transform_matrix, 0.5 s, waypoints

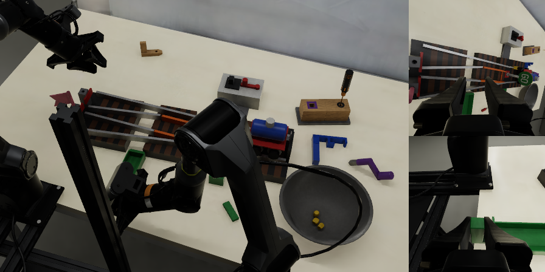R 39 96 62, -16 85 -51, 99 14 -8, 18. L 292 247 207, 40 -43 -81, 28 -78 56, 28. Camera -360 -317 960, 57 25 -78, 40 -92 0
right matrix: -0.004 0.988 -0.157 0.039 0.512 0.137 0.848 0.096 0.859 -0.077 -0.506 0.062; gripper: 0.018
left matrix: 0.874 0.275 0.401 0.292 0.446 -0.784 -0.432 0.247 0.196 0.556 -0.808 0.207; gripper: 0.028

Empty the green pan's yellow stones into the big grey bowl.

right matrix: -0.022 0.982 -0.186 0.034 0.482 0.173 0.859 0.100 0.876 -0.071 -0.477 0.065; gripper: 0.000
left matrix: 0.874 0.276 0.400 0.292 0.445 -0.784 -0.432 0.247 0.194 0.556 -0.808 0.207
